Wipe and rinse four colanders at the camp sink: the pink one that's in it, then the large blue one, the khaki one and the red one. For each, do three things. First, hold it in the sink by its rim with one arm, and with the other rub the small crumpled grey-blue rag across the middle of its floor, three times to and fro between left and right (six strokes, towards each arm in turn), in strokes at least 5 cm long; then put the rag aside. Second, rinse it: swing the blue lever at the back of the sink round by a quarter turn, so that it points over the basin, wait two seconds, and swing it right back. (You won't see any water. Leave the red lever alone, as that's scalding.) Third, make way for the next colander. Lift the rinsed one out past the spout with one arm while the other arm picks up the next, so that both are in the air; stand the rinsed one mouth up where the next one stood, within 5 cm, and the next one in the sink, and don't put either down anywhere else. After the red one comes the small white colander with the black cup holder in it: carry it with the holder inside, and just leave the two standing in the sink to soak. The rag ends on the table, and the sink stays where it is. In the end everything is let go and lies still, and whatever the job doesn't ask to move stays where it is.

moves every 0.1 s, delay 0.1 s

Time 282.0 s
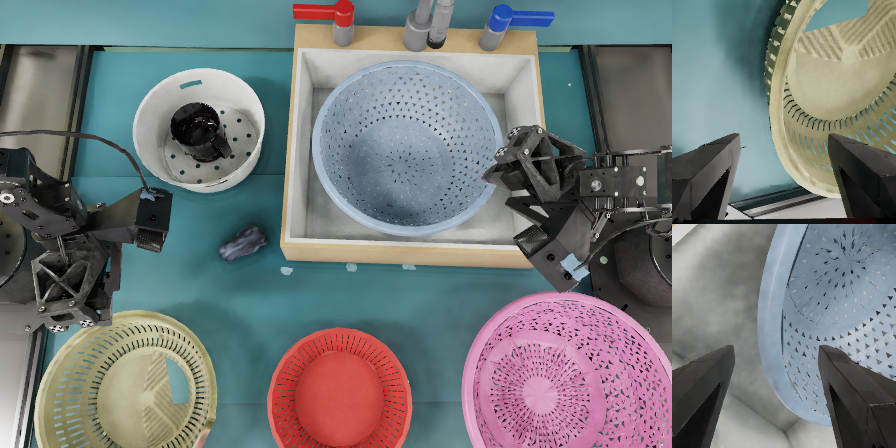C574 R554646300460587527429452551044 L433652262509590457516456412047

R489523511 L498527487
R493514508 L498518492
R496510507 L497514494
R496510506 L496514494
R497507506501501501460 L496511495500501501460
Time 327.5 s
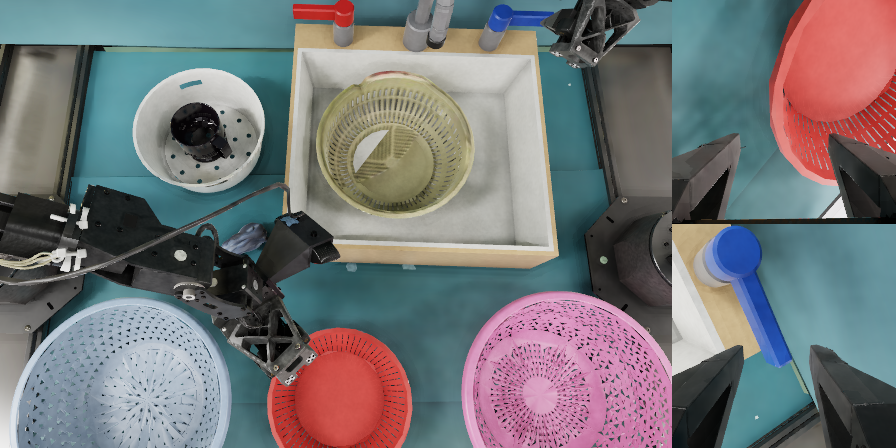C574 R574631357474581552539460583036 L487655250529591471564459436047

R484511461501478492508
R485513462501478491505
R485513463502478491500
R485514464502478492500
R485514464501477492500
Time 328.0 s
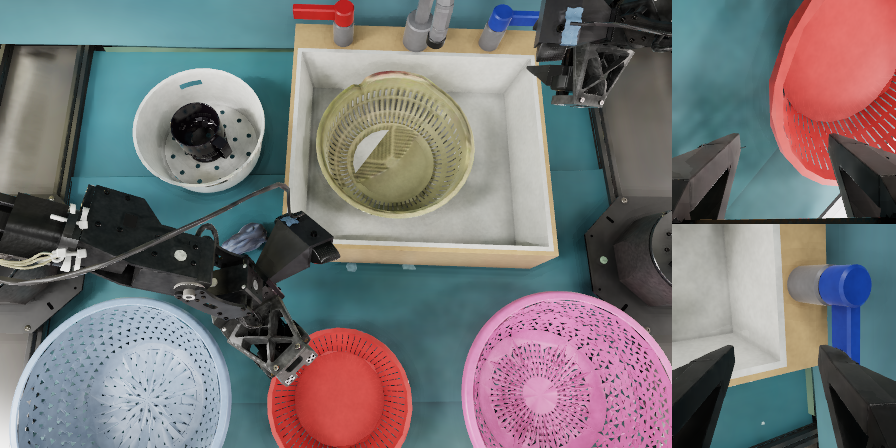C574 R567633343467582547506453588044 L487655250529591471564459436047

R485515464501477492500
R486514464501478492500
R486515464502478492500
R487515464502478491500
R487515465502478491500
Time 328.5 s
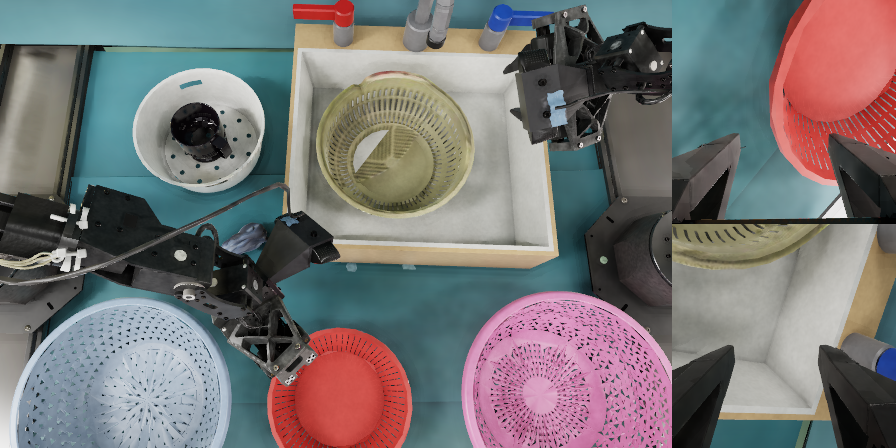C574 R559637328461584538468449580044 L487655250529591471564459436047

R488515465502477491500
R489517465501477491500
R494515475500486493500
R495514478500487494500
R496514478500487493500
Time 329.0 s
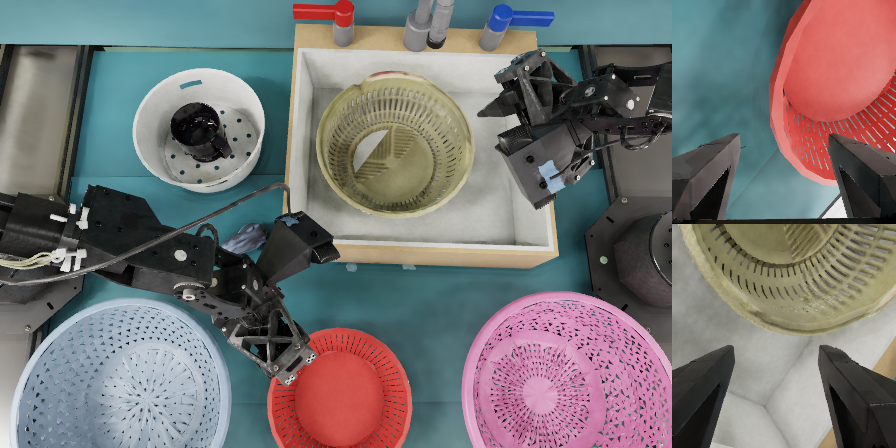C574 R553640318459586531445450567044 L487655250529591471564459436047

R495514477500486493500
R499512483500491495500
R500510486500493495500
R500510486500493495500
R499510485500492495500
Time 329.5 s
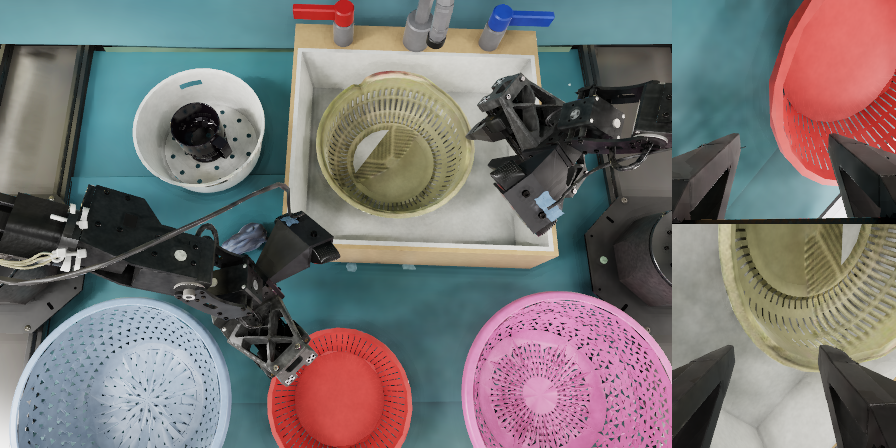C574 R550642312459587527434451557044 L487655250529591471564459436047

R500509487500493495500
R500509488500493496500
R500508488500493496500
R499507488500493496500
R500507490500495496500
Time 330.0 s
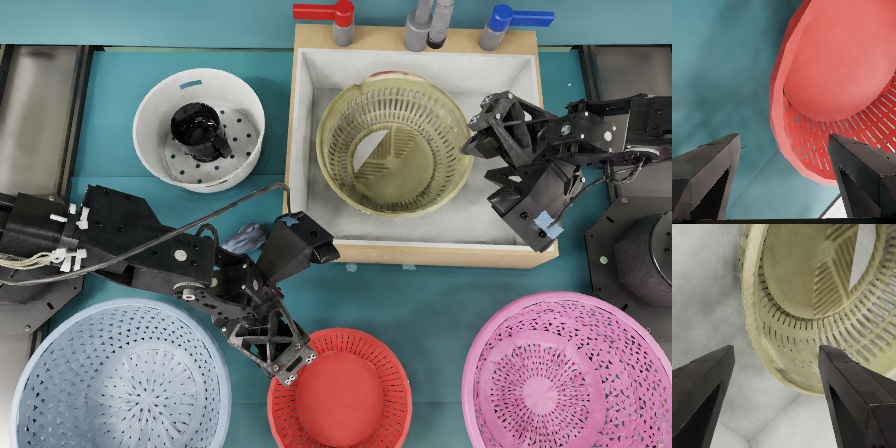C574 R549644308460588524426453549044 L487655250529591471564459436047

R501505493499497498500
R502504495
R502504496
R503504497
R502504497
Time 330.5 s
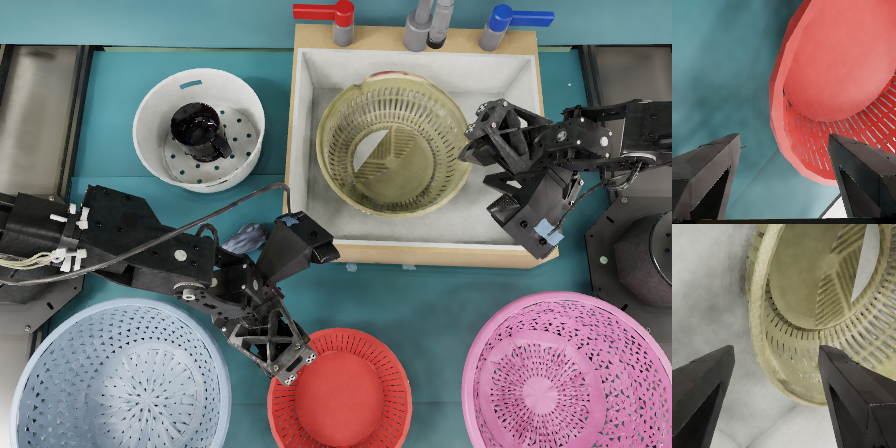C574 R548644307460589523425454547044 L487655250529591471564459436047

R503504497
R503504498
R502503498
R502502498
R502502498
hold
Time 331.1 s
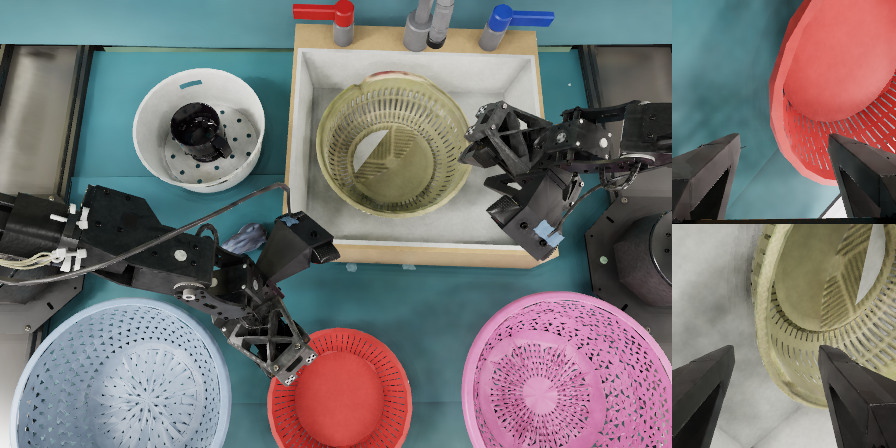C574 R549645307461589522424455547044 L487655250529591471564459436047

hold
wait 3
R495509503 L503510497
R492519506 L505520494
R489524507 L507525492
R489524508 L506525490
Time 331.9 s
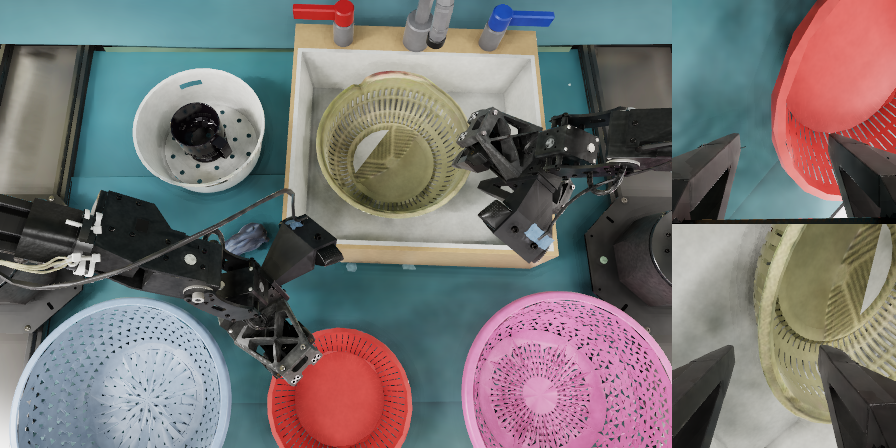C574 R546650307461589522423455546044 L488660250529591471565459436047

R492520508 L505521491
R494516508 L505516492
R497510506500502500460 L504508495500500500460
R499504505500502500460 L502503497500500500460
R501501504500502500470 L501500497499500500468
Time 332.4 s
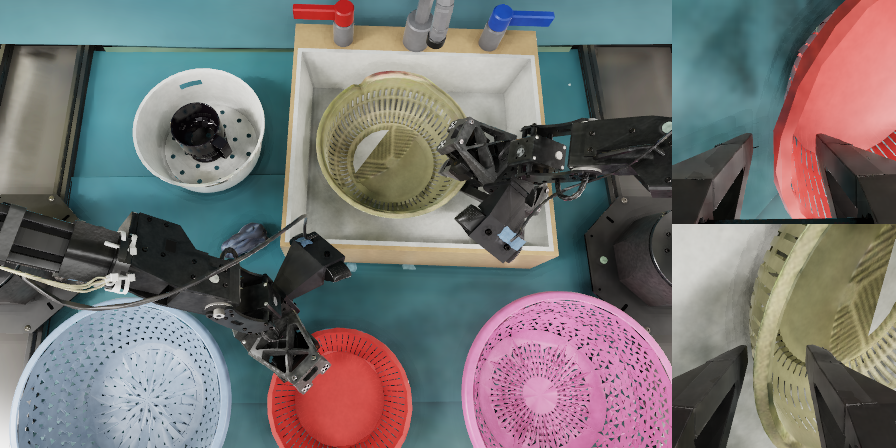C574 R544656308461590522423456545021 L490667248529591471565459436023

R500500504500502500488 L500499498499500500487
R500500504500502500489 L500500498
R500499503500502501489
R501500503
R501499503
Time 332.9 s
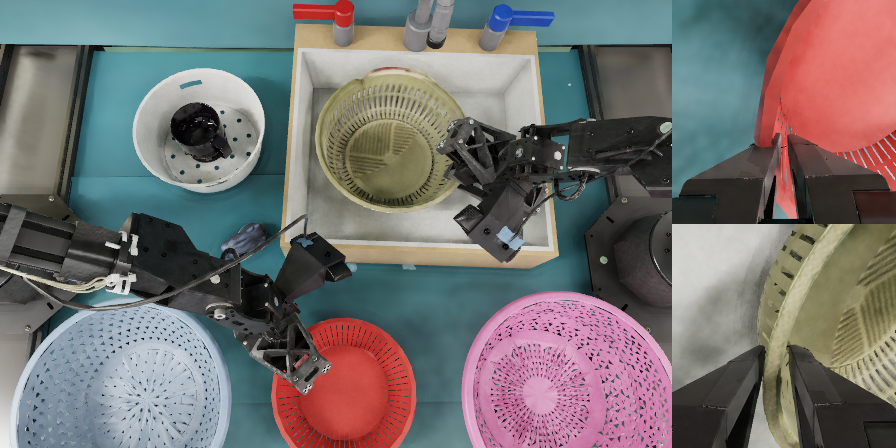C574 R544657309461590522423455546012 L490666247529591471566459437002

hold
hold
R499494500 L500495500
R499488499 L500489500
R499480499 L500481500
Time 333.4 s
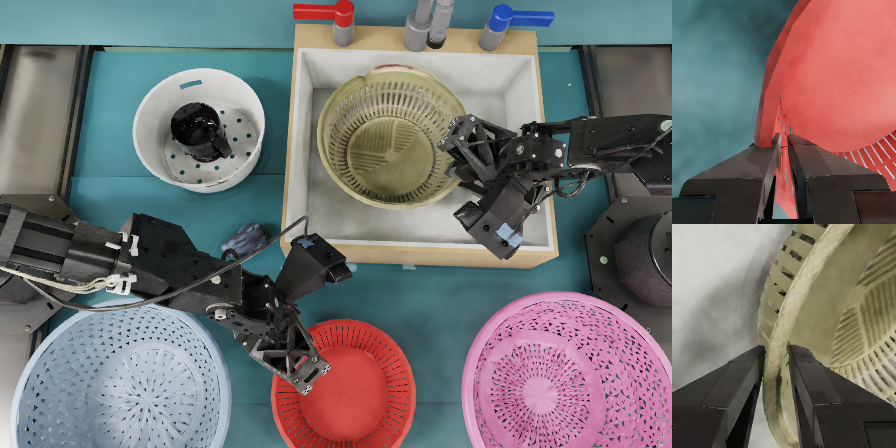C574 R545656309463590522423457547012 L490666247528592471565460436002

R497474500 L501473500
R495478501 L502476500
R494485501 L503483500
R494491501 L502489500
R494492501 L502490500
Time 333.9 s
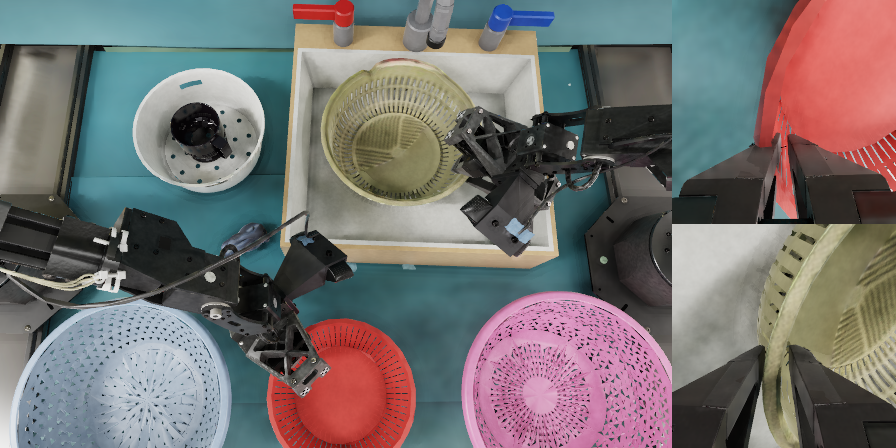C574 R546652309463590522423457548012 L489662247527592471566461436002

R494491501 L503490501
R494492501 L503490501
R495493500 L502493500
R497496500 L501495500
R499498500 L501497500
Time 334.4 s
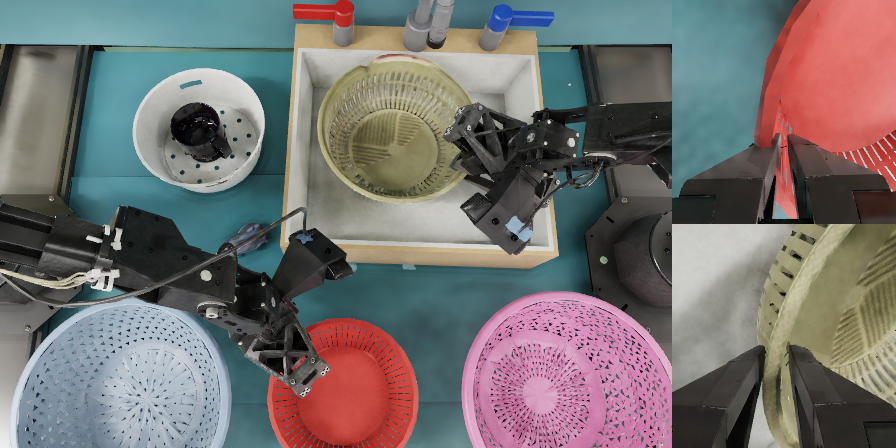C574 R544650309462590522424456547012 L490660247528591471565459436002

hold
hold
hold
R507490493501497499490 L493491507501497500499
R514481486502493498490 L486483513502493499499
R518475480502489498490 L480479518502491499499
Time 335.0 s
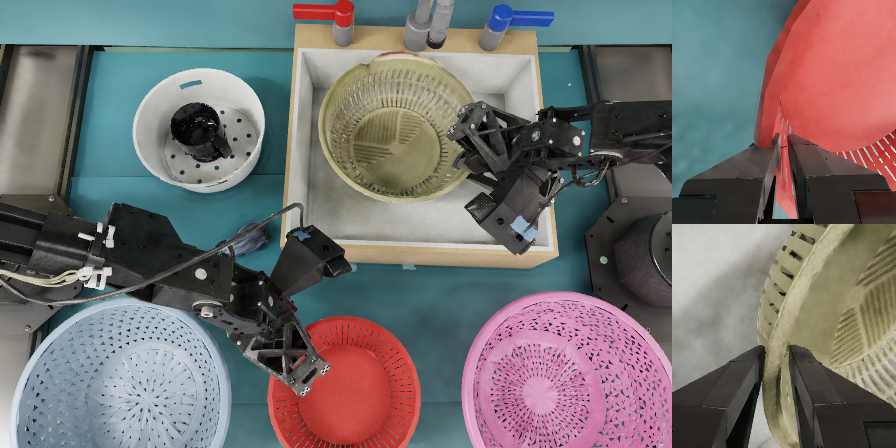C574 R546648309461589523423455545012 L490657248530591472567459438002

R520475477502488498490 L476482521502490500499
R522476477501488498490 L475483523502489501499
R523478476500488498490 L476483524502489501499
R523480475499488498490 L475484524502489502499
R523480474499487498490 L475485525502488502499
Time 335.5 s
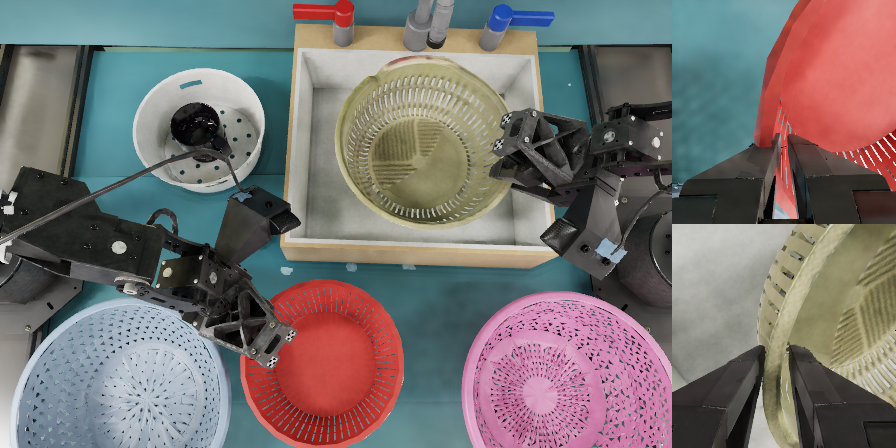C574 R555633299458589517415454528012 L481644256537590479576457450002

R523482473500486498490 L475486527501487502499
R521481473500485499490 L476487529501486502499
R519482471499484499490 L477491533501485503499
R518483470499483499490 L478495535501484503499
R514486468499481498490 L483501539501482504499
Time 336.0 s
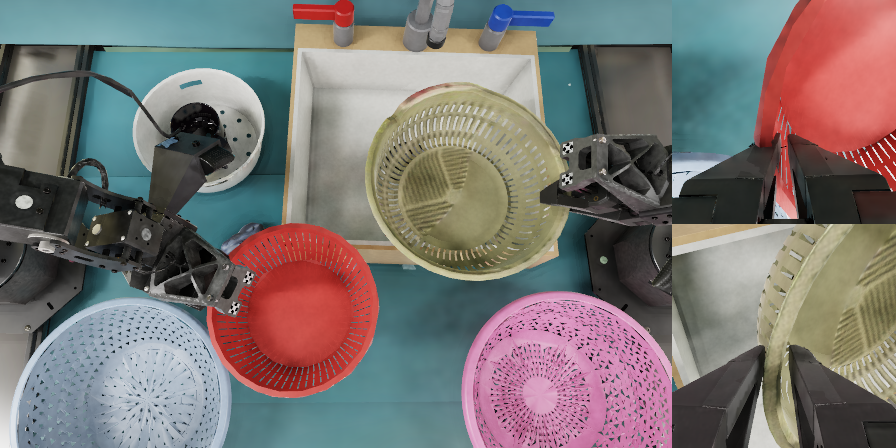C574 R564624287455589507411454507012 L472634269542590488584457468002

R510488467500480498490 L487505541501481504499
R501493467500480498490 L495510542501480504499
R495497466499480498490 L501511542501480504499
R486502468499481498490 L510511539500481503499
R480506470500482498490 L517511537500482503499
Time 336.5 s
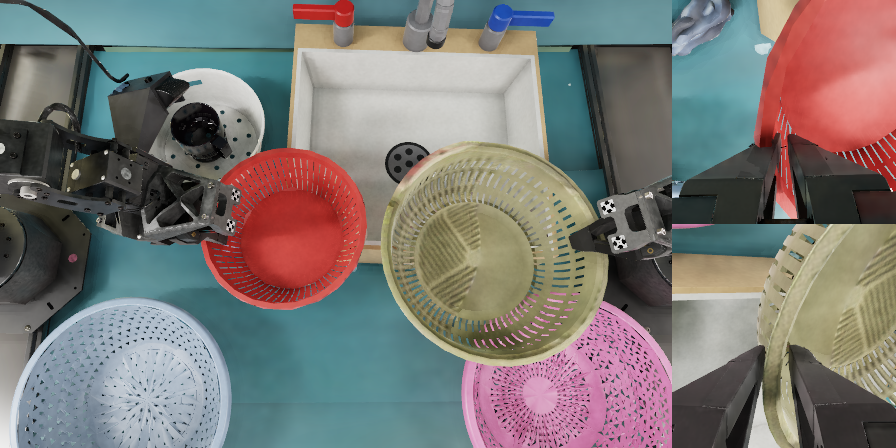C574 R565620275454589495413454483012 L471633284543590500590457493002

R474511474500484498490 L526510533500483503499
R471514475500485498490 L530510530500484503499
R468517479500487498490 L533510525501486503499
R466519481500488498490 L534511522501487503499
R466521483499489498490 L534514520501488503499
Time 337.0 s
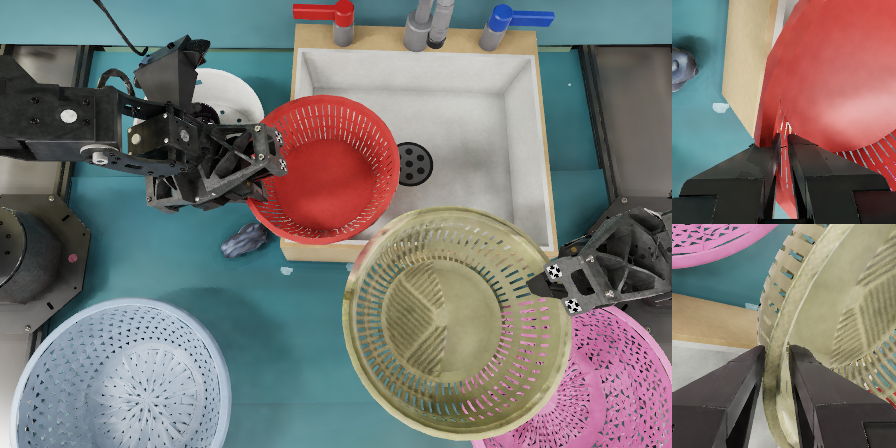C574 R552624265458589485420455461012 L484633297541591511589458518002

R466522484499490498490 L533516519500489503499
R467523486499491499490 L532520518500489503499
R468524487499491499490 L531523517501488503499
R470527489499491499490 L530526516501488503499
R471529490499492499490 L531526515501489502499
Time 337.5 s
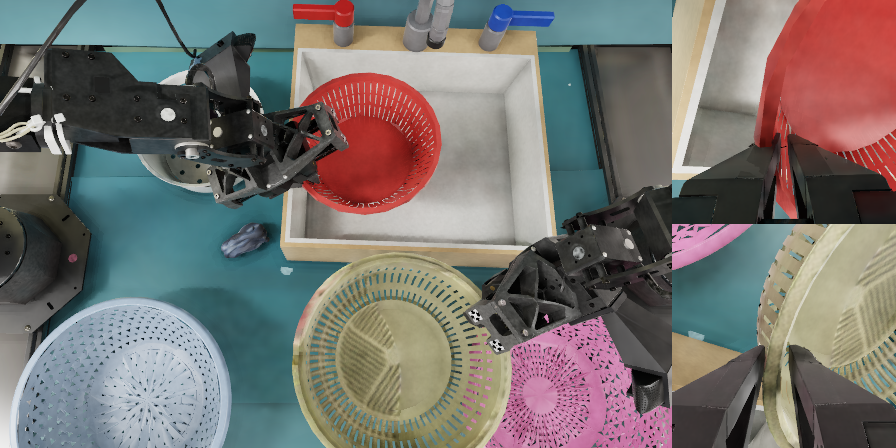C574 R539633259461589478427455448012 L497638303538591517585458533002

R473530490499492499490 L531528514501490502499
R474532490500492498490 L531529513501490502499
R476533490499492498490 L530531512501490503499
R478533490499492499490 L527531511500491503499
R486523494499496499490 L517524507500495503499
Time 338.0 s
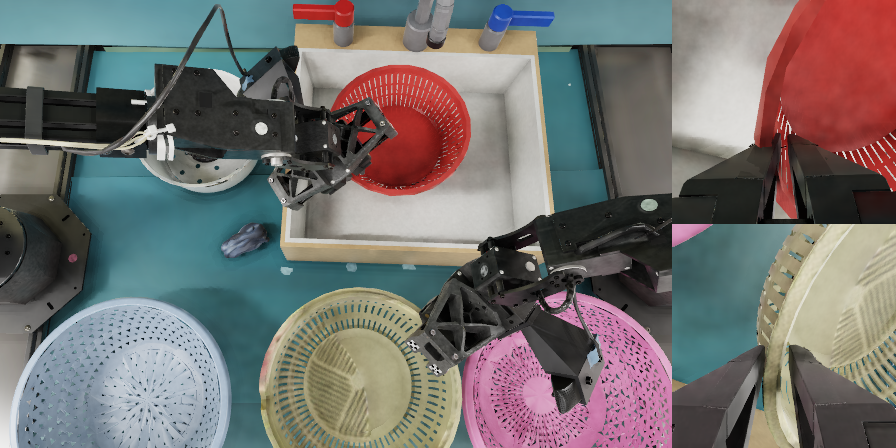C574 R527645254465589473436456438012 L511646309534591524577458548002

R489520495499497499490 L512523506501496502499
R490521496500497499490 L512522506501495502499
R490521497500497499490 L512523506501495502499
R494516497 L509519504501497502499
R497514498 L504519502
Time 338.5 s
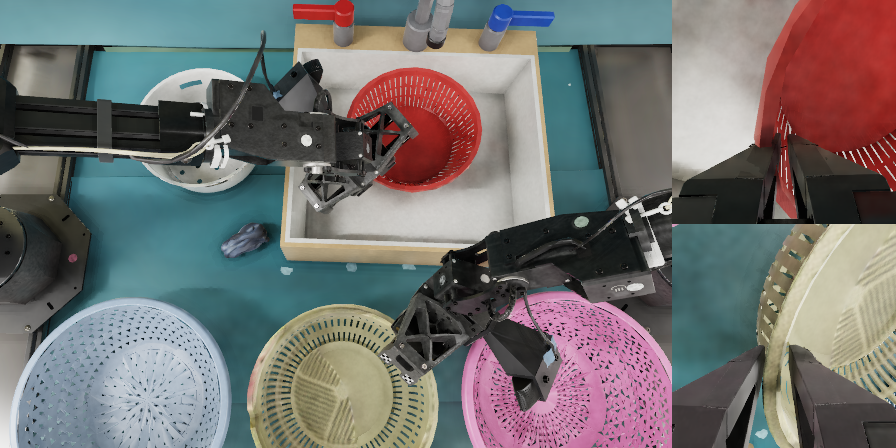C574 R522654252467590471440456434012 L517653312532591526573459555002

R499513499 L500519501
R501513500 L499518500
R503512500 L497519500
R505514501 L497520500500501503499
R506515501 L495521499500501504499
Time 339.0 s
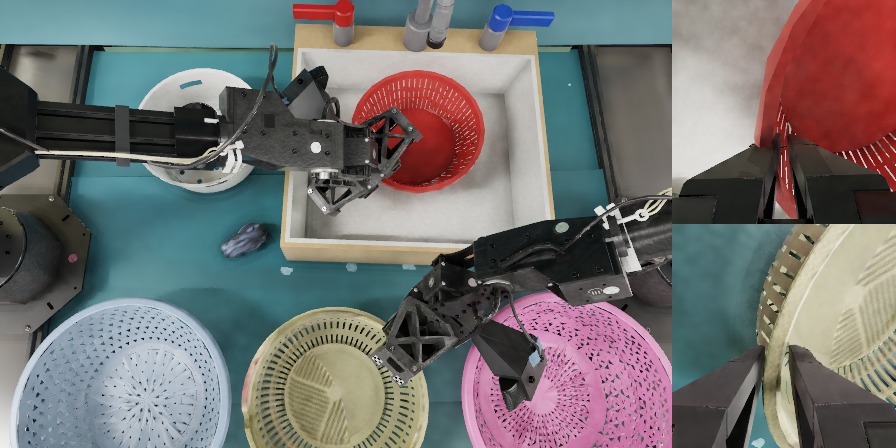C574 R520657252465589470441455434012 L519656312533590527572457555002

R507516501500500497490 L494521500500501504499
R508513501500500497520 L493519500500501503530
R508510502500501497520 L493516500500501503530
R508508501500501497515 L494514500500500504521
R508508502500500497500 L493514500500500504500
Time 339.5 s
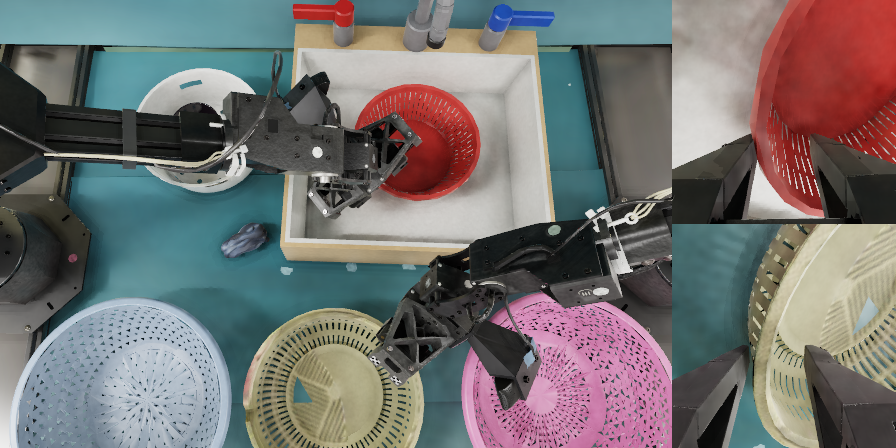C574 R519659252465589470441454433029 L519659312533591527572458555028

R508508502500500497500 L494513500500500503500
R508508502500501497500 L494513500500500503500
R507507501 L496509501
R504504501 L497507500
R502502500 L498504500
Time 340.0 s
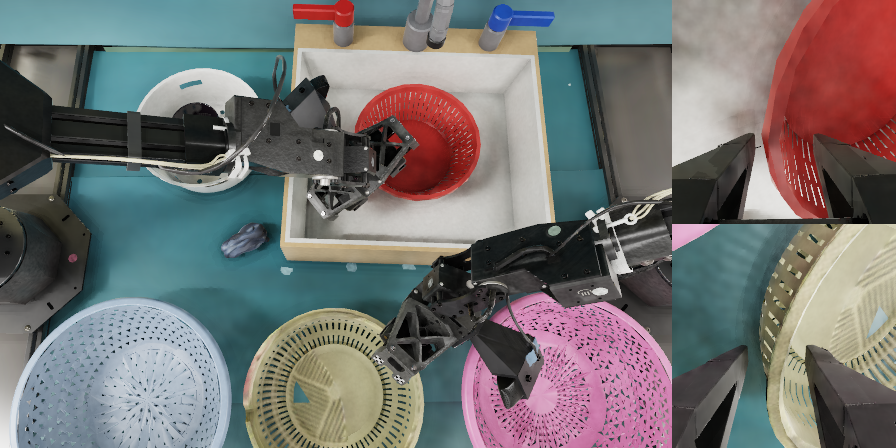C574 R521661252467589470440455433030 L518661312531591527573459555030

R501502500 L498502500
hold
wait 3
R503492502 L498492498
R505485506 L495485496
R507478508 L493477493
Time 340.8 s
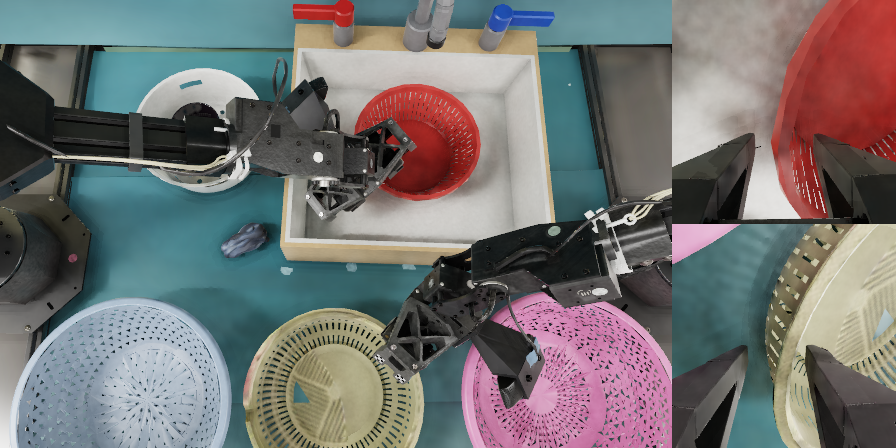C574 R522660253468590470439456434030 L516662312528592527574461555030

R507473508 L495468492
R509473515500507501506 L489463489504507499513
R511473521500514501506 L483462487507513501513
R512477525501518500508 L480464486509518502517
R511480527501519501506 L479467487510520502511
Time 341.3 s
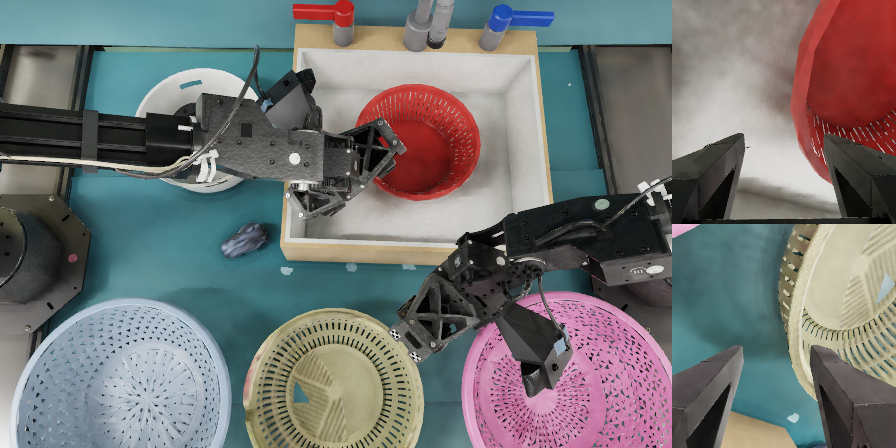C574 R527650259464590475429456445038 L510652307529591529581461544047

R511484526501519501507 L477472488510520502515
R510485527501520501505 L477475489510519502511
R511486526501520501500 L477479489510520502508
R511487527501519500500 L476482488511520503500
R511488527501519500500 L474488488511520503500
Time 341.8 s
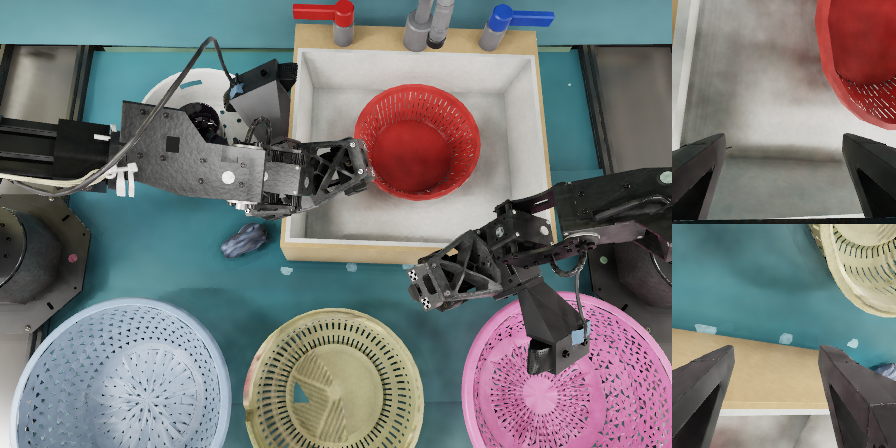C574 R532645271459590487415457470045 L499644302532589533592462512063

R510489527501520501500 L473492488510520503500
R510491527502520501500 L473496489510520504500
R511493527502520500500 L472499490510521504500
R511496527502519500500 L472501489509521504500
R511499528501519500500 L472502489509520504500
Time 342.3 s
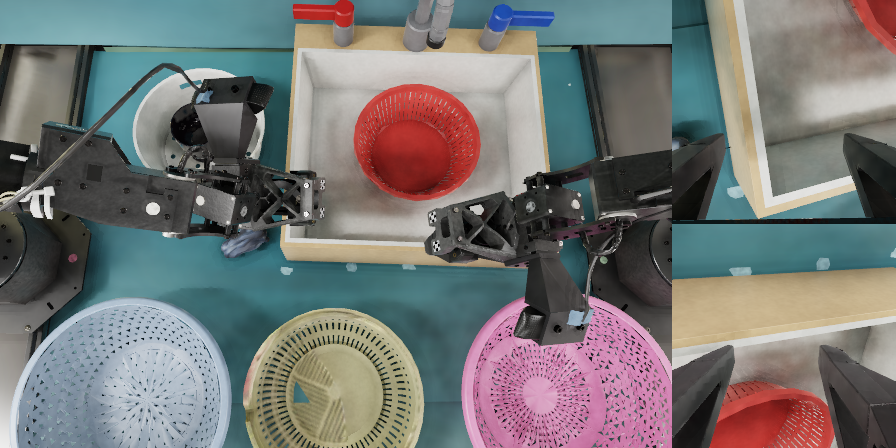C574 R537642282458591502409458500045 L486644298536586535593470478063

R511502528501520500500 L473505490509520505500
R511503527501520500500 L474506489509521505500
R511505526502519500500 L475508490509520505500
R511506526502519500500 L476510490509520506500
R511507526502519500500 L480515490509520507500
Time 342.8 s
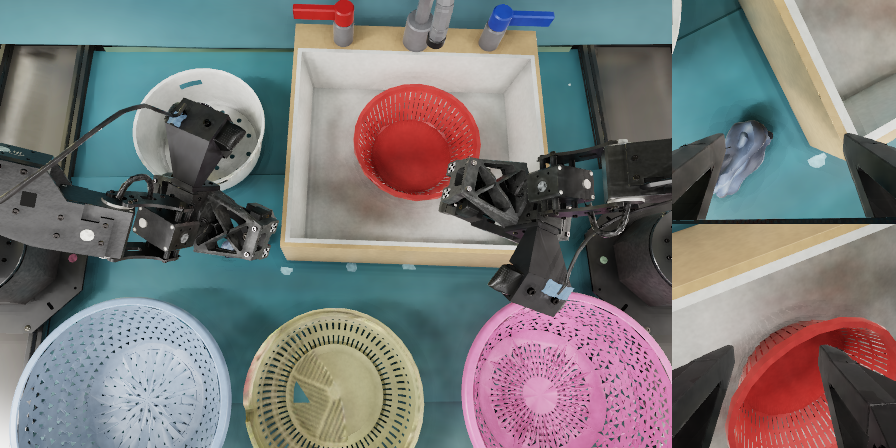C574 R543645293462591515414459529045 L474648293539585535584482448063

R510507525501519500500 L483518490508520507500
R510507523501518500500 L488520491507519507500
R508507520501515500500 L491519491506516506500
R506507516502512500500 L494517493505513506500
R503505510501507500500 L496513495504509505500
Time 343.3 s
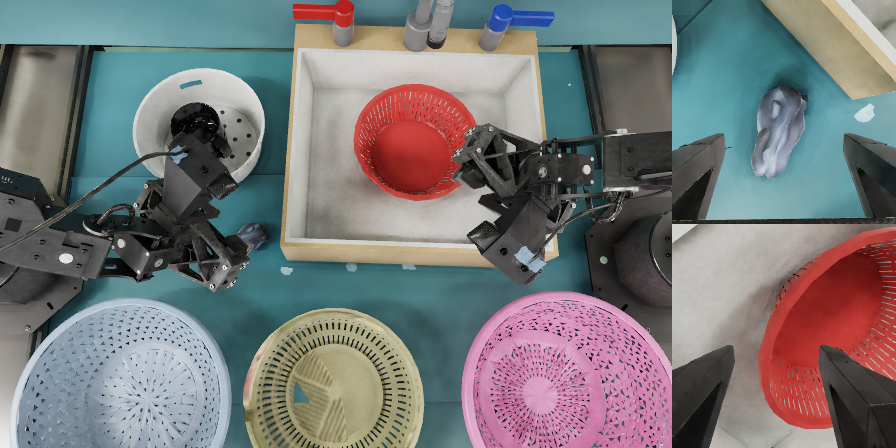C574 R547647302467591525424459550045 L469654290541585534570495429063

R503504508501505499500 L497512496503507504500
R503504508501505499500 L497513497503507504500
R503504509501506499500 L497513497503508505500
R503504508501506499500 L498513496503507505500
R503505508501506499500 L497513496503506505500
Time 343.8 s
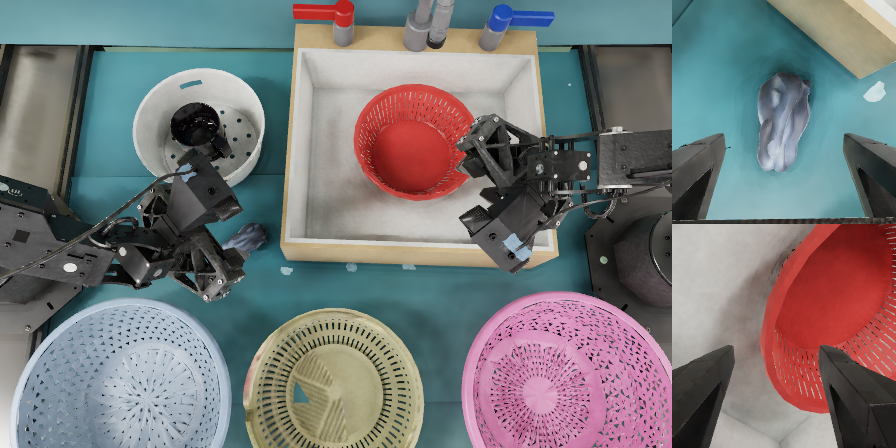C574 R549649305470591529430459559045 L467658288540585533562501422063

R503504508501505499500 L497512496503507504500
R503504507501504499500 L497511498502506504500
R501502504 L498508499501504503500
R500502502 L498506499
L499505500
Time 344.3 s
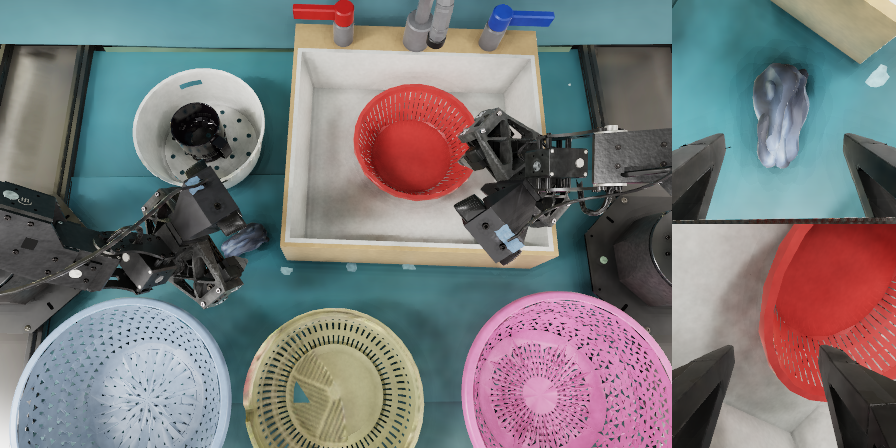C574 R550650307472591531434458562045 L467660287540586533557504418063

L498505500
L499505500
L499505500
L499503500
L499502499
hold
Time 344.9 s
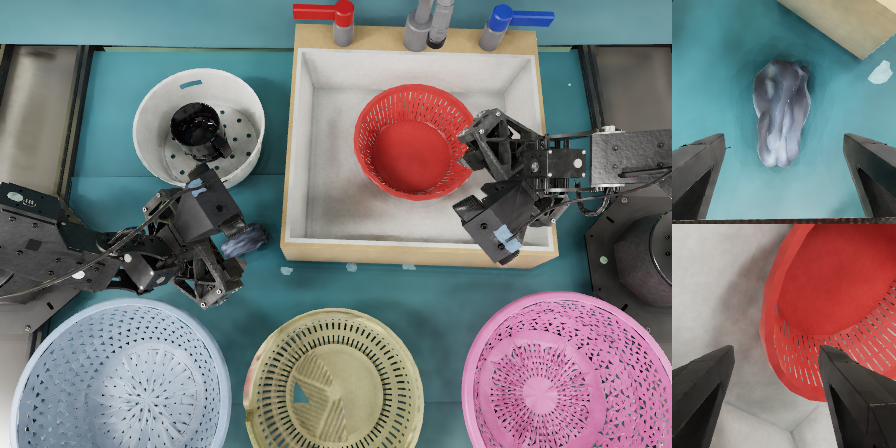C574 R550650308473591531433459562045 L467662287539586533556506418063

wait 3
R497508503 L500509502
R495518507 L501518504500499499500
R494524509 L504521506
R495526508 L506520508500499499500
R497522506 L507516509
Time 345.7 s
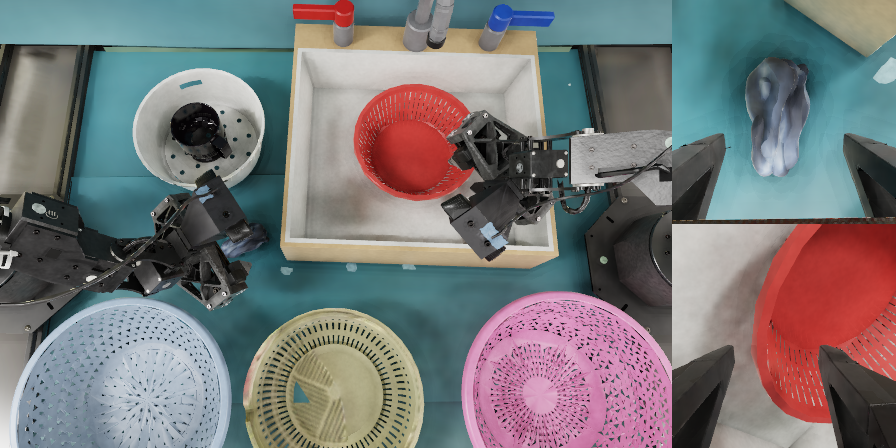C574 R547656310472591531434458562045 L468667288540586533556505417064

R498518505 L506512508
R500511503500499499460 L504506506499499499460
R501505501500499500460 L503502504499498499460
R502502500500500500469 L502499503500498499460
R502502499500500499490 L502498503500498499467
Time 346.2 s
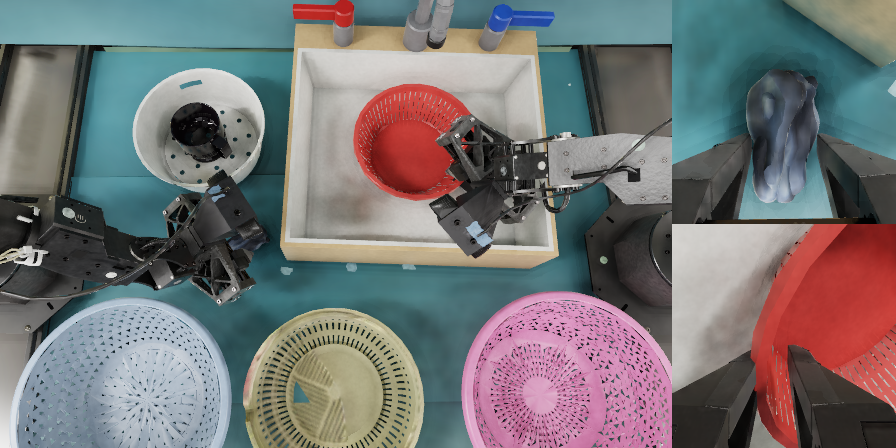C574 R546661312471591531434458562004 L469672290540586532556505417033

R503502499 L502498502500498499468
R503502499 L502498502500498499468
R502501499 L501498502500499499468
R502501499 L501499502
R502501499 L502499501
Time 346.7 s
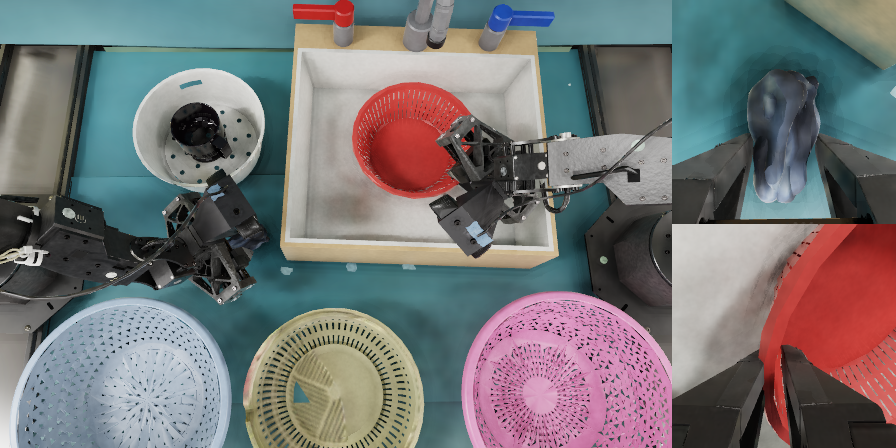C574 R546661312472591531433458562004 L469672290540586533557505418032

L501493500
L501488499
L502487500
L504486499
L504486499
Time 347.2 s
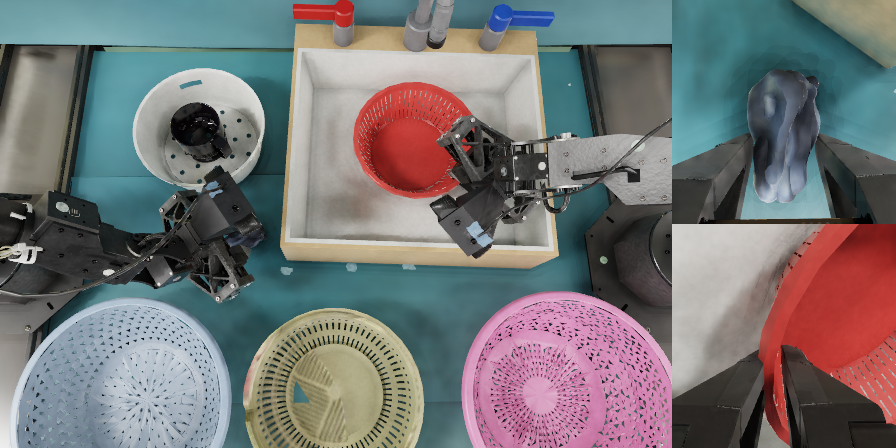C574 R546661312472591531433458562004 L468670290538586533558506418032

L504485499
L504485499
L504486499
L505486499
L505489499
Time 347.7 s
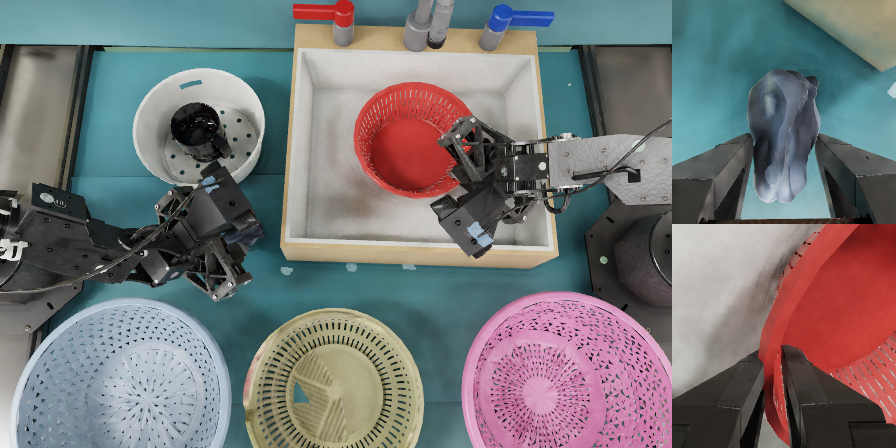C574 R546661312472591531433458562004 L468666290538586533558506418032

L504492499
L504493499
L504494499
L504494499
L504494499
L504495499
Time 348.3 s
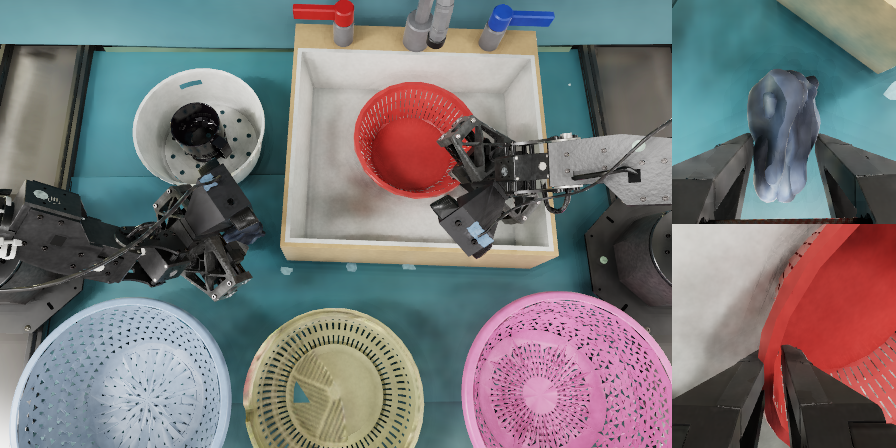C574 R546661312472591531433458562004 L468665290539586533558505419032

L503497500
L502498499
hold
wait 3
L500489504500504502490
L500478509500508503490
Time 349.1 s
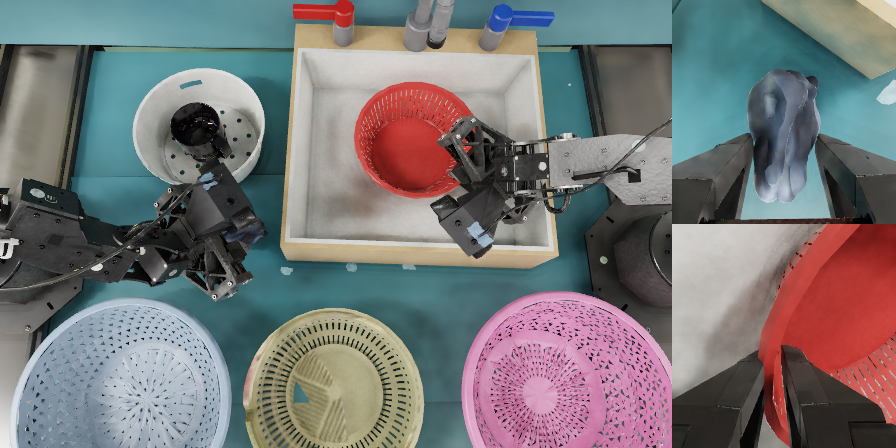C574 R547661312472591531433458562004 L469663290540586532555506416032

L502470513500509502490
L503469514499509502490
L506470513498510502490
L509471514498510502490
L516473514497511502490
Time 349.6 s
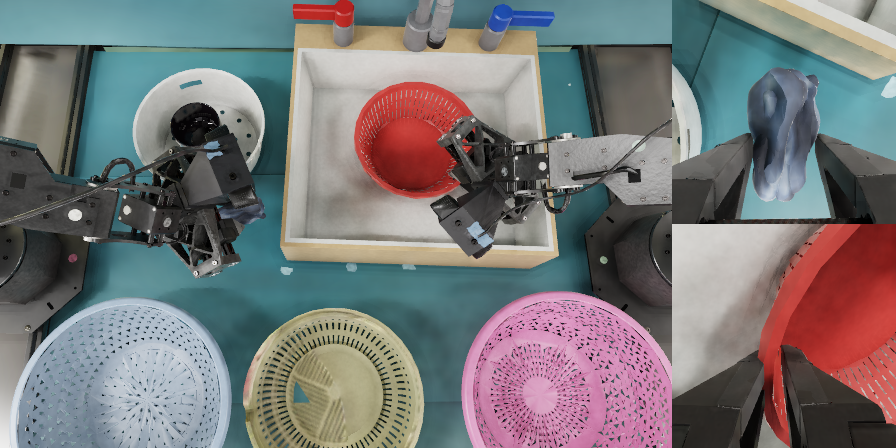C574 R547661312472591531433458562004 L471650296540588525537509407032

L521476514497512503490
L528481516496513503490
L533489516495514504490
L536497517494514504490
L538500517494515504490
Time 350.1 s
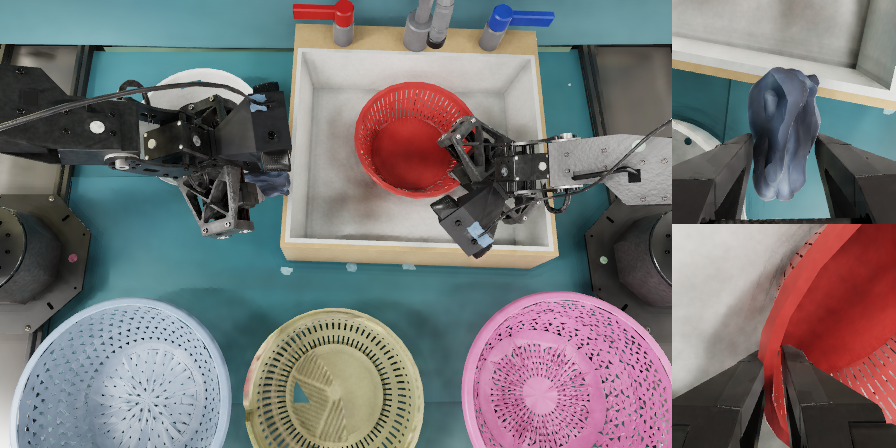C574 R547661312472591531433458562004 L481642302540591513514508401032

L539502517494515504490
L540504517493516504490
L539505518493516503490
L538506518493516503490
L538508518493515502490
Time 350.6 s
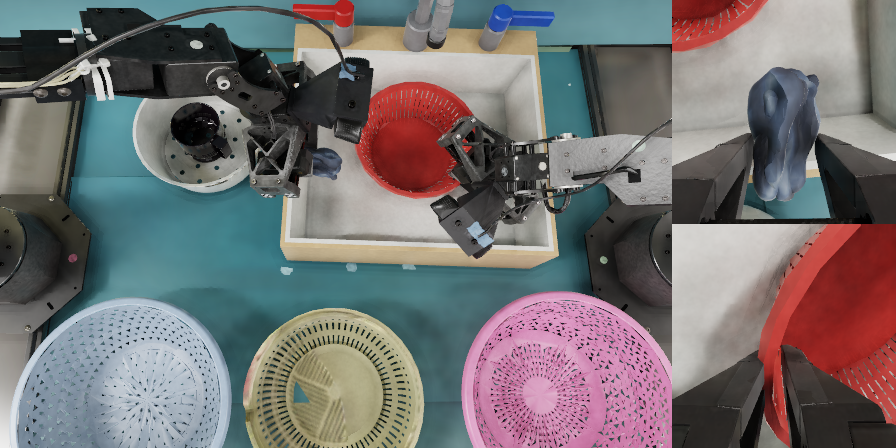C574 R547661312472591531433458562004 L497642309535593495485501401032

L538510517492515502490
L536513517493516503490
L535515517493516503490
L533519516495515503490
L532521515496513503490
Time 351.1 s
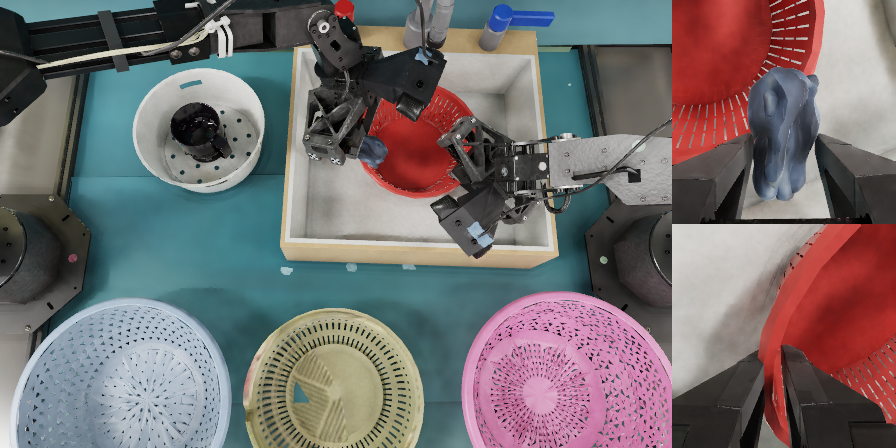C574 R547661312472591531433458562004 L514649318525594478457490410032

L527523515496513503490
L522523514497513503490
L513515511498509502490
L507513507499504501490
L504512504499502500490
